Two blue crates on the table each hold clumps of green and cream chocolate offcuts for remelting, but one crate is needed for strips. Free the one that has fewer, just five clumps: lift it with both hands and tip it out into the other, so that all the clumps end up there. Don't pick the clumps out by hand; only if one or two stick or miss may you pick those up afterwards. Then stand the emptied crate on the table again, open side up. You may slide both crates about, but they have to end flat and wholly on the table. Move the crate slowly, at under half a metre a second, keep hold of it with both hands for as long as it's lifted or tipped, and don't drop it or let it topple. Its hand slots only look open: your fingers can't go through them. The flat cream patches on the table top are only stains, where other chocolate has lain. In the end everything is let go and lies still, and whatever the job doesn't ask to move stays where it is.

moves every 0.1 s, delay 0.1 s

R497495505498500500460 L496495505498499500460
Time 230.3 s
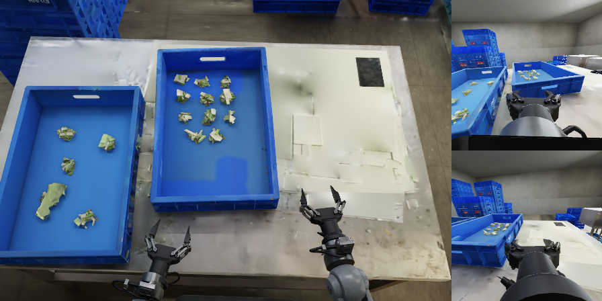C564 R572781358487528595599499514090e604768197 L464781329519528594598500480089e435759173

R494490511497500500460 L492489510497499500460
R488480520497501500462 L487479519497498501463
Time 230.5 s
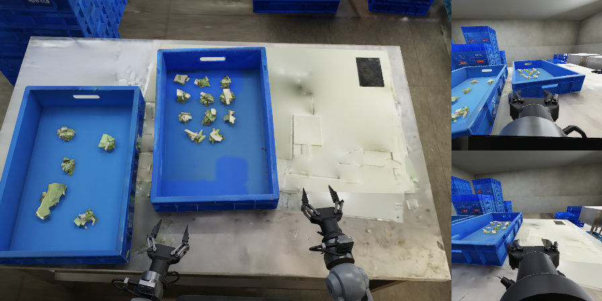C564 R572781359488531594599499513071e603769199 L463781330519530593598499481070e435760175

R485478524495501500481 L483477523495498501483e482514534
R481476528494500501492e499509552 L481476527495497501494e479515542
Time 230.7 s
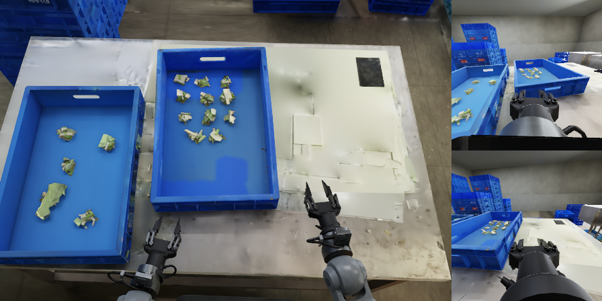C564 R570779362489535593599499512047e602771205 L461778333518534592598498482047e433763180

R481477531495500500500e519497561 L479479529495497502500
R482482532494500499500 L480485529494497501500
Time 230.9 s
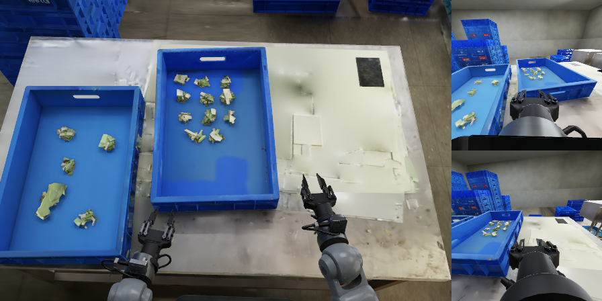C564 R567775367489540591599501511042e603772215 L457775338516539591599498484043e427765188

R483488531493500498500 L478489530493497501500e407462561
R485490532494500496500 L478498529491498503500e421456561
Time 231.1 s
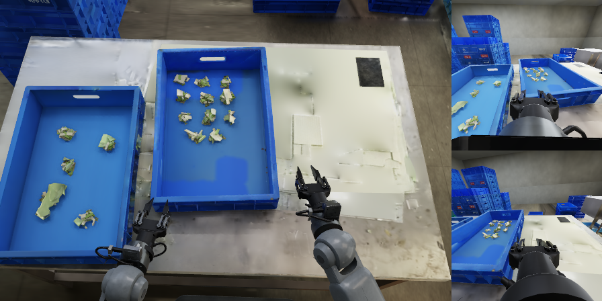C564 R563774373489545589599503511042e609769228 L453771344514543589599496487043e414762199

R485493533493500497500e522467567 L477499529492497503500
R485495533493500498500e513467563 L478501529492497502500
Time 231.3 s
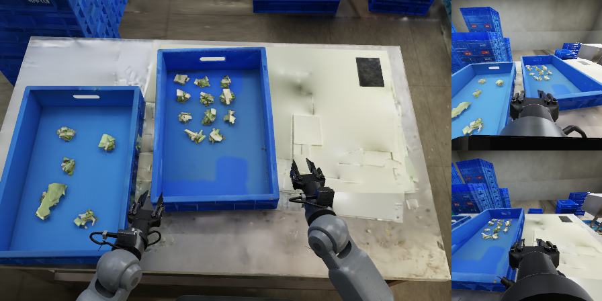C564 R558774380490552585599502510042e615762244 L447771351511550586599497489043e397752213

R487494534494501497500 L478502529492497502500e468465546
R486496533493501498500 L476502530492496502500
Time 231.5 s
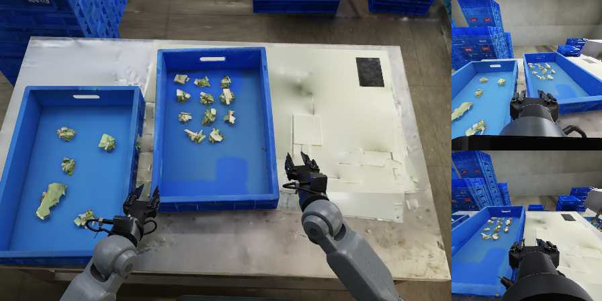C564 R556773386492556582600501509042e615757255 L443771357509555583600496492043e391746222

R481498532492501499500e493469553 L476503530492496502500
R483497533493501498500e491467551 L476504530492497502500e483466539
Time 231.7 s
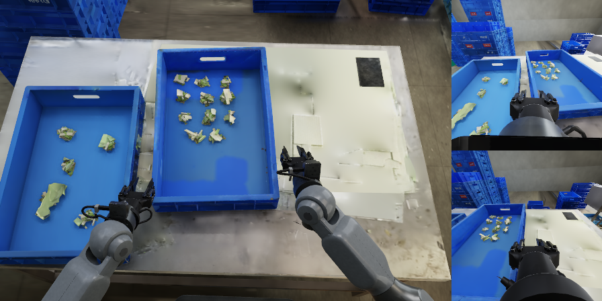C564 R552774391493562578600501508042e614751265 L439772362507560580600496494043e387739231

R483497533493501498500 L475504529492497502500e486463537
R484499530493501499500 L476505527493496502500
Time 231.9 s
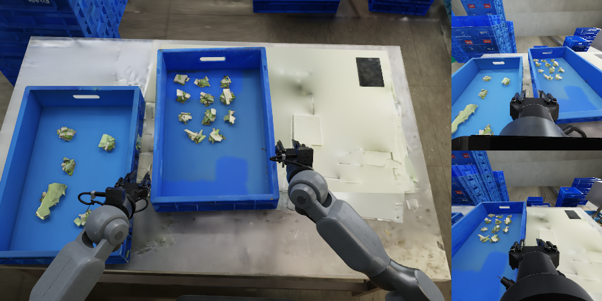C564 R549775397494566575600500507042e611746274 L435773368505565576600497496043e384733238

R484500525495500500500e486475533 L480505523494497501500
R488501520496500499500e490477526 L484505518495498501500e496478522
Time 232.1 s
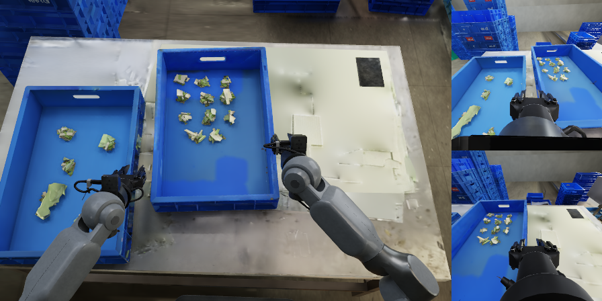C564 R547775401494569573600501507042e608742279 L432773371504567574600497498043e383729243

R495500512 L488502511497498501500
R495500510498500499500 L492503509498498501500
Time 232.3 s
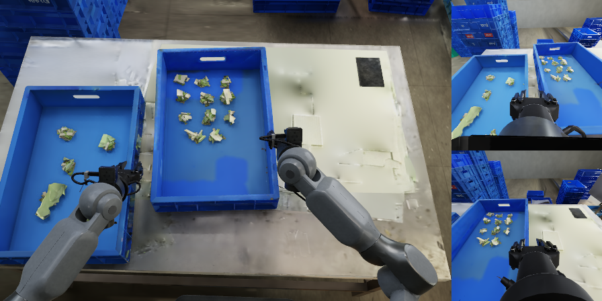C564 R545775405495570571600500507042e606738284 L429774375502570572600497500043e382725247

R494502509497500500500e497482514 L493504508498499501500e499490510
R493502509e498478515 L493504508497499500500e499487511
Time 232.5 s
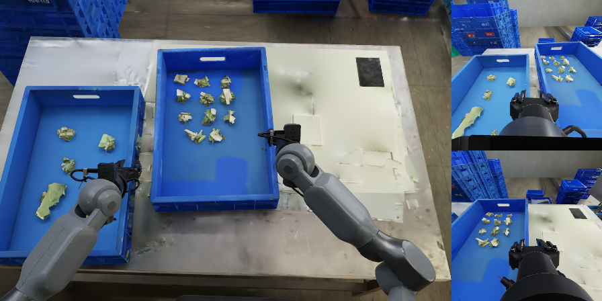C564 R543777406495572569600501507042e605735287 L428775376502571571600498500043e382723249

R497499509499500499500 L492502507
R500501507498501499500 L493502507498499501500
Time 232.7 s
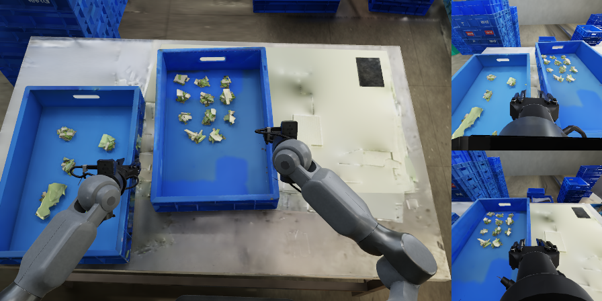C564 R543776408495573569600501507042e605733288 L427775377501572570600498501043e382722250

R496502506e498482511 L494503506
R494501506498500500500e499477512 L495502507498499500500
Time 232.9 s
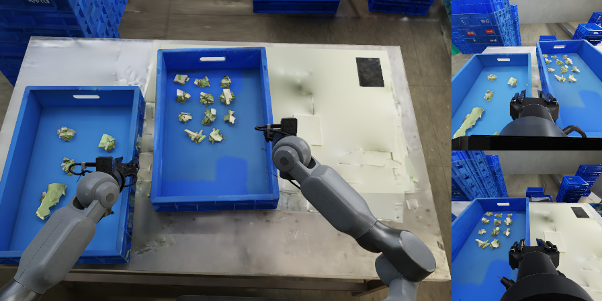C564 R541777409495574567600501506042e604730290 L426775379500573569600498501043e382720252

R499499507 L495503506e499489508
R502498506 L497501504
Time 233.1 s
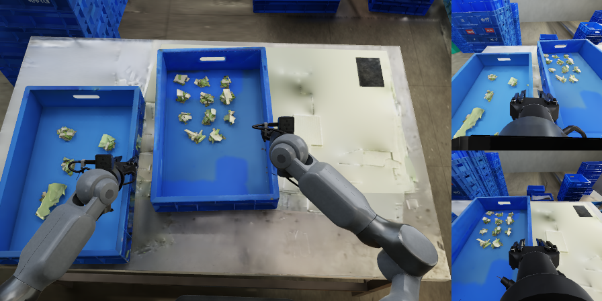C564 R541777410495575566600501506042e604727292 L425776380500574568600498502043e382719253

R498500502e499494503 L497501501
Re500494503
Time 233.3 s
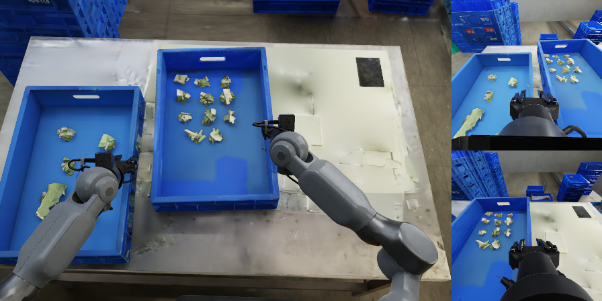C564 R541777410495575566600501506042e604726293 L425776381500574568600498502043e382718254

hold
hold
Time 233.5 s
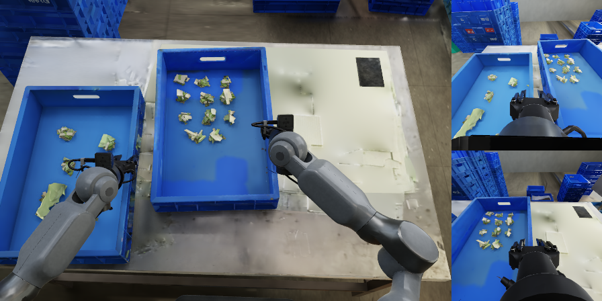C564 R541777411495575566600500507042e604725293 L425776381500574568600498502043e382718254

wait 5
R501507501500500500495 L500506500500500500495
R501513502500500500495 L501513501500500500495
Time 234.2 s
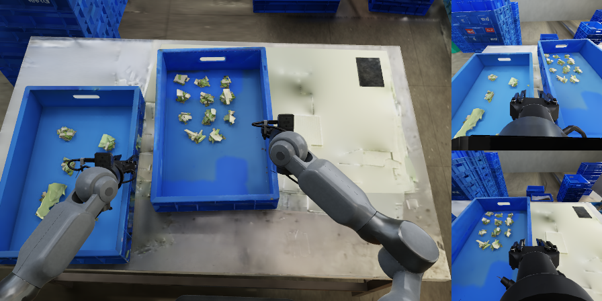C564 R541777411495574567600501506041e604725293 L424776381500573568600498502042e382718254

R501523501499500499495e501494502 L501523500499500500495
R499529499499500499495e500494503 L502529499499500500495e501497504
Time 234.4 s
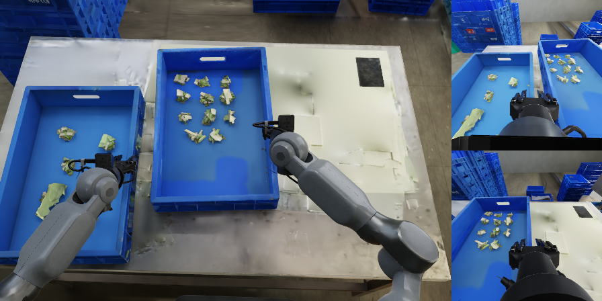C564 R541780411495574567600501506038e604725293 L424779381500573568600498502039e382718254

R501527499500500499495 L500529498499500501495e500495504
R501524500500500499495 L499526498499500501495
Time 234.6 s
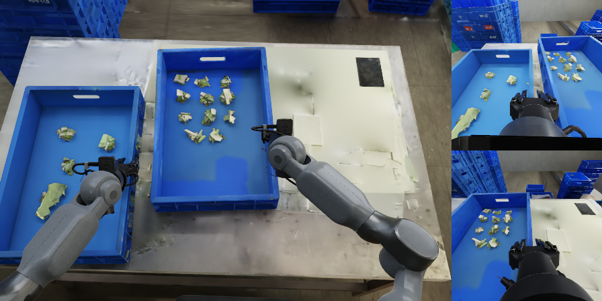C564 R541786411496575566600501506035e604724293 L425785381500574568600498502036e383718255

R499520498500500499495 L499518500500500500495
R498515498500499500495e499495503 L500514499500500500495
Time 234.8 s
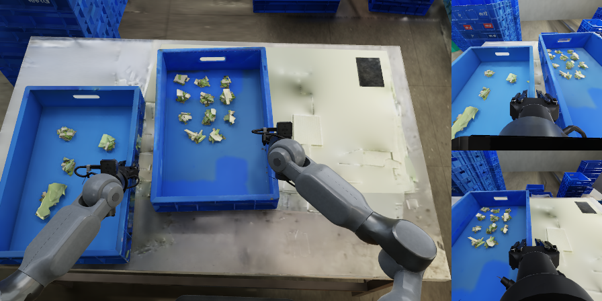C564 R542791412497574567600500505031e604725293 L425789381500574568600498502032e383718256

R502508496499499500495e506490501 L505508499
R512501495500500499495 L511504499e501495507
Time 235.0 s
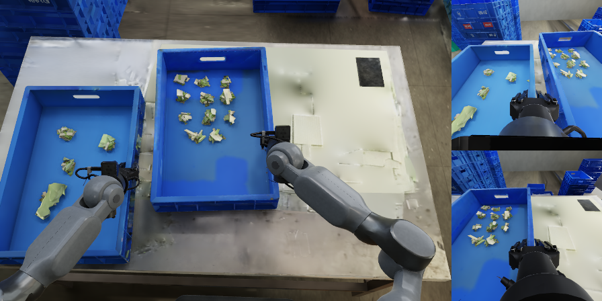C564 R541793411495575566600501506029e604724293 L424791381499574568600498503030e383718256

R522497490501501499495 L523502499e503496511
R531499484500501499495 L531500498
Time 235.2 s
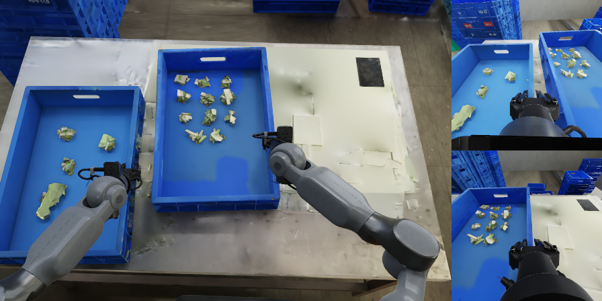C564 R543792409495574567600501507026e607723292 L425792381497574568600500505029e384718258

R538501481499502499495 L543499497500503499500
R540502481500502499495e532490481 L545499497500504498500
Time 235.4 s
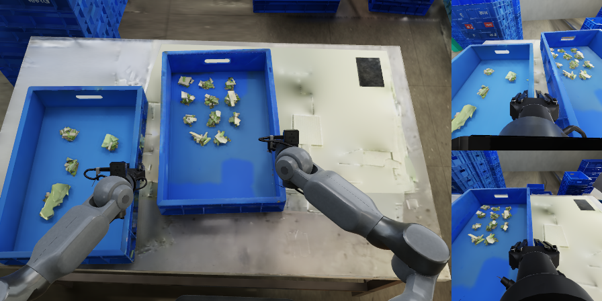C564 R550792406496575566600500506023e613722289 L432792381498574568600500504029e385719260

R538502481500501500495e531489480 L541500498500503499500
R538502480500501499495 L539500498
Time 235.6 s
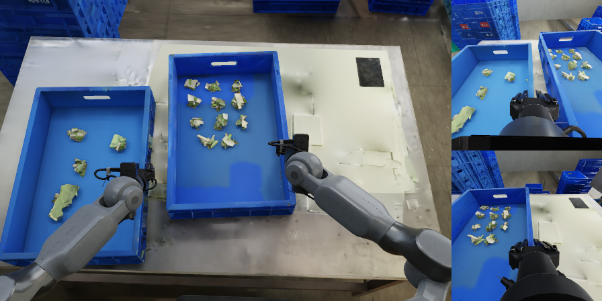C564 R554792403495574567600501506021e617721286 L437792381499574568600499503029e387720262

R539501480499502499495 L541500497
R538501480498502499495 L542500496e512501518
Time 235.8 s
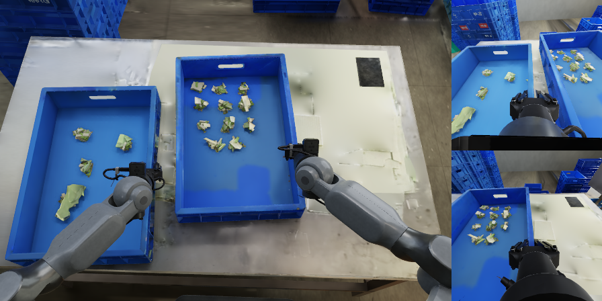C564 R561792399496575567600501505019e623719282 L443791381498573568600500503029e389722265

R538501480497501499495 L541500496e512500518
R538502480497501499495 L540500497
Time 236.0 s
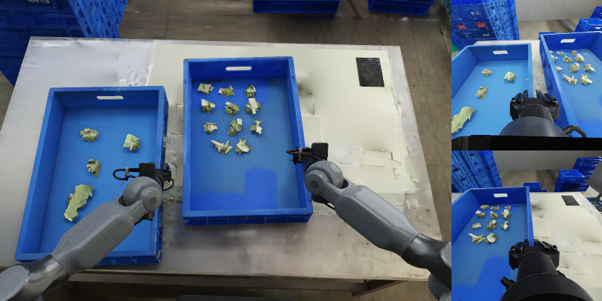C564 R567792396496575566600501505019e627718278 L450791381498574568600499503029e391722268

R538502480496502499508 L540500497
R537502480495502499500 L541500496499503498500
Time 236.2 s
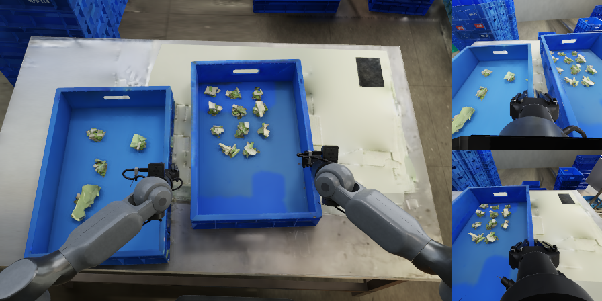C564 R574792392497577564600501504019e631716274 L456791381498573568600500503029e394723271

R538501480494502499500e518483483 L540500496499503498500
R538500481494502499500e517481483 L539500497
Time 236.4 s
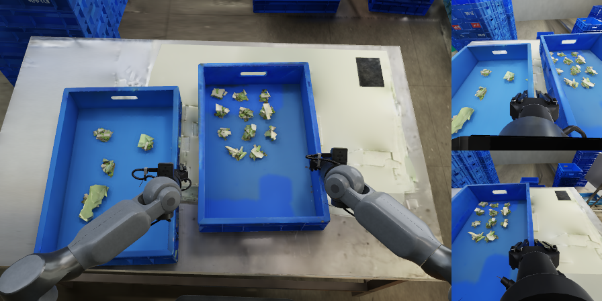C564 R580793388497579561600501503019e635714271 L463792381500574567600499502029e396725274

R539500481494501498500 L539500497
R538500481494501499500 L539500497
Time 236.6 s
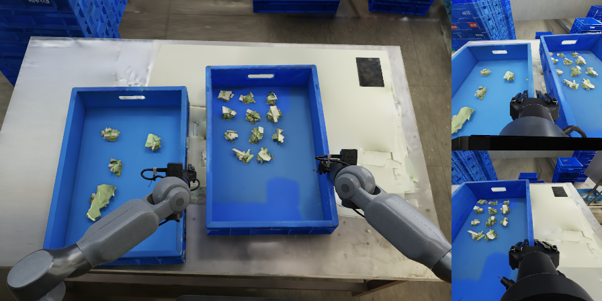C564 R588793384498583556600501503019e638710267 L471792380500574567600499501029e401727278

R537500481494502499500 L538500497e519502518
R537499481494502499500 L537500498e520501517
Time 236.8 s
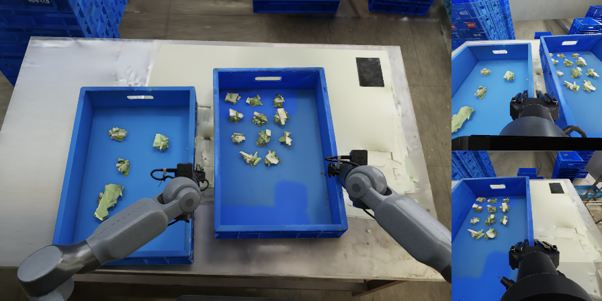C564 R593793381498584554600501502019e640709265 L476792380500574567600499501029e404728280

R537499481494502499500e511482485 L537499498
R538499482494502499500e510481485 L537500497500502500500
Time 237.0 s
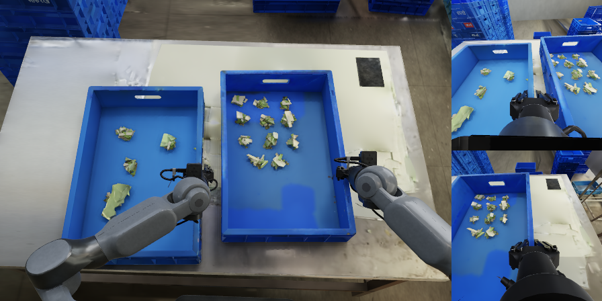C564 R600794376498587549600502502019e643706261 L484792380500574567600499501029e408729284

R540498482495502499500 L537500497
R540499482495502499500 L536500498
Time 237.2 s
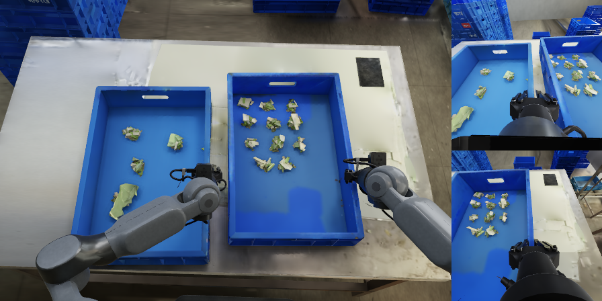C564 R604794374498589546600501501019e644703259 L489792380501574567600499500029e412730286

R537499483496502499500 L534499498
R532499486497501499500 L530500497
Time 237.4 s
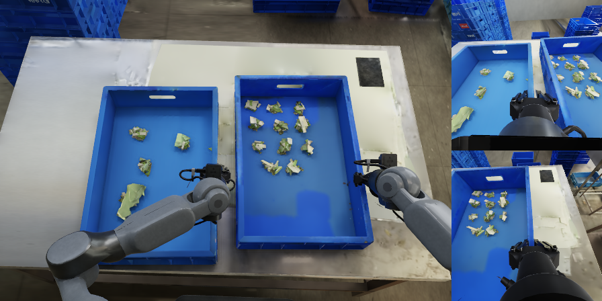C564 R612794369498590543600502501019e646699256 L497792380501574567600499500029e417731289

R528498488 L524500498
R519499493499501498500 L515500498
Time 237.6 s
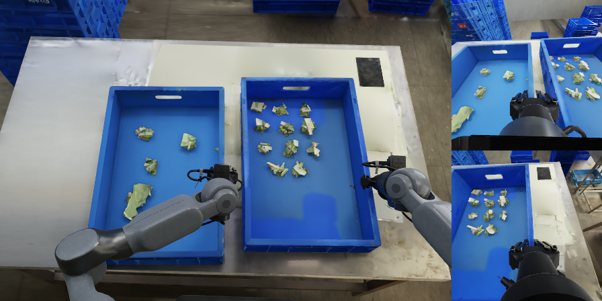C564 R615794368498591542600502501019e647696255 L500792380501574567600499500029e420732291

R516499494 L513500498
R512499495 L513500498
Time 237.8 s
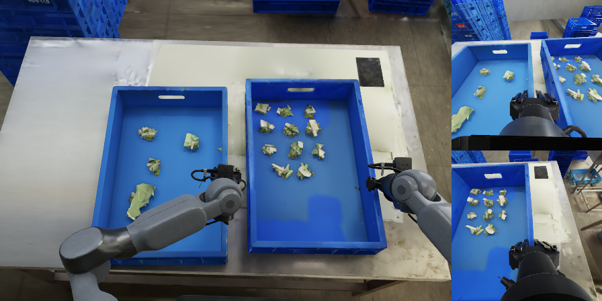C564 R619794366499591541600501500019e648695253 L502792380501574567600499500029e421732291

R513499494e502490496 L515500498
R512499495499501499500e501490497 L514500498e506495506
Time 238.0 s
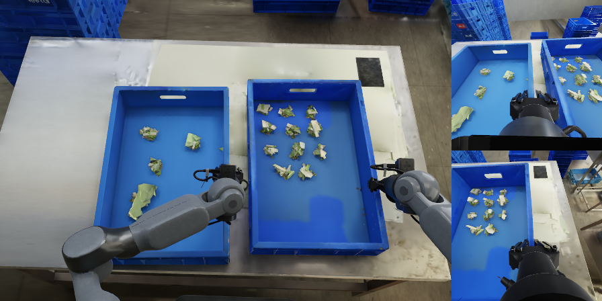C564 R621794365499591541600501500019e648693252 L504792380501574567600499500029e423732292

R511499495 L512499498e505494506
R510499496 L512499498500502499500
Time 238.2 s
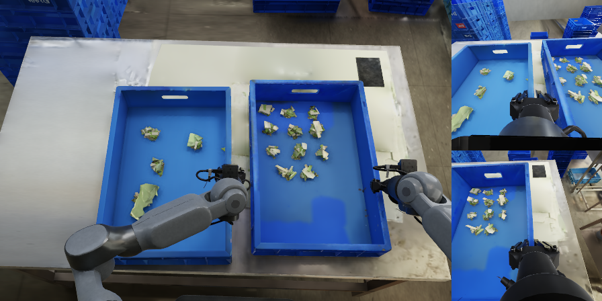C564 R622794364499591540600501500019e648692252 L505792380501574567600499500029e424731293

R511499496 L512500498
R510499496 L512500498
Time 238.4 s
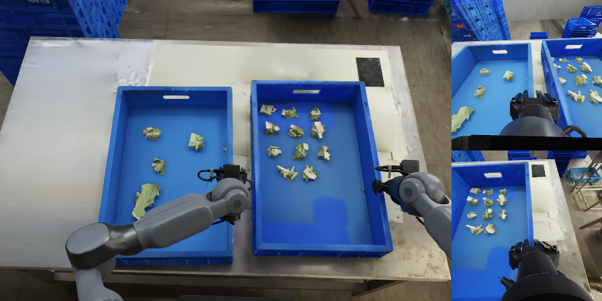C564 R623793364499592540600501499019e649692251 L506792380501574567600499500029e424731294

R508500498e500492499 L510500498
R505500499e499492501 L507499497
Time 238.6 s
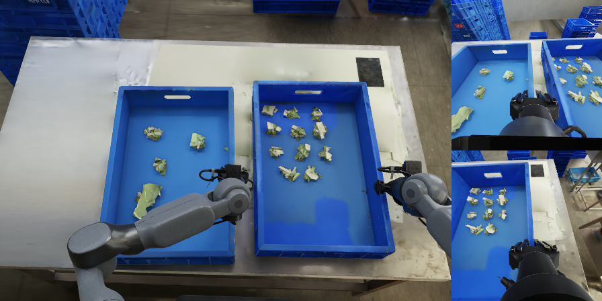C564 R625793363499592540600501499019e649691250 L508792380502574567600499499029e425731294

R503499499 L505499498
R503500500 L505500498
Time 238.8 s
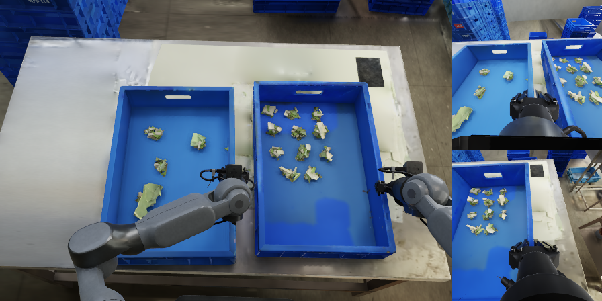C564 R625793363499592540600501499019e649690250 L508792380502574567600499499029e425731294

L505500498
L505499498
